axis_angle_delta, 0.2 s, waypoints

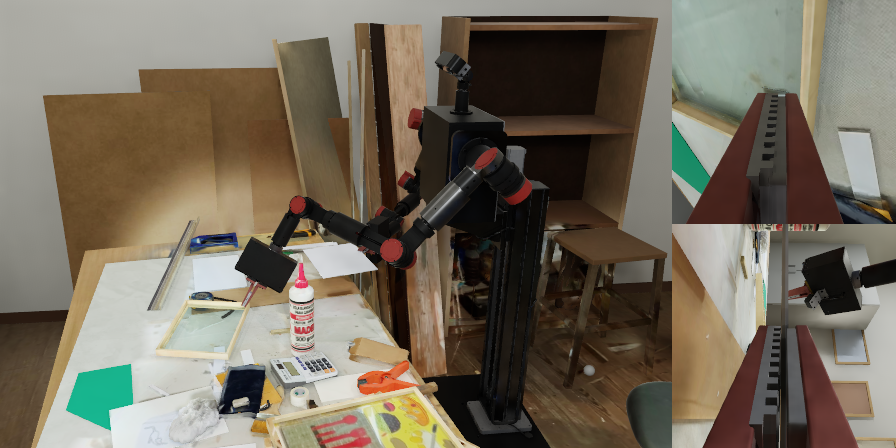R 290 -27 92, 59 81 -1, 0 1 100, 2. L 652 314 103, 51 17 -84, -86 18 -48, 0. Camera 570 1776 849, -10 -93 -34, -99 11 0

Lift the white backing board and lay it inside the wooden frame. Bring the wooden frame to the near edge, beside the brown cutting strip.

right position: 0.0 0.0 0.0; gripper: 0.0
left position: 0.2 0.3 -0.7; rotation: -0.34 0.92 -0.19 2.7; gripper: 2.6
